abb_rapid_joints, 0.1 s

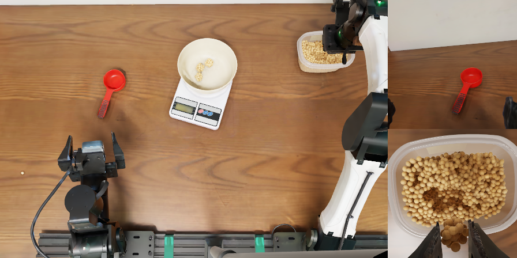R joints -9 132 124 -64 0 -8, 520 -328 133, 30 -6 -95, -2 -100 6, 20. L joints 6 1 1 -8 -4 9, 238 290 177, 98 18 -13, 15 -97 -17, 90. Camera 22 43 905, 32 1 -95, 1 -100 -1
T_ROB_R: MoveAbsJ [-9.0,132.3,123.8,-63.5,0.4,-7.9], vmax, fine, tool0;
T_ROB_R: g_MoveTo 19.8;
T_ROB_L: MoveAbsJ [6.0,0.9,0.9,-7.6,-3.9,9.5], vmax, fine, tool0;
T_ROB_L: g_MoveTo 89.6;

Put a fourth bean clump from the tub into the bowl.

T_ROB_R: MoveAbsJ [-8.7,132.7,124.0,-63.9,0.5,-7.9], vmax, fine, tool0;
T_ROB_R: g_MoveTo 19.3;
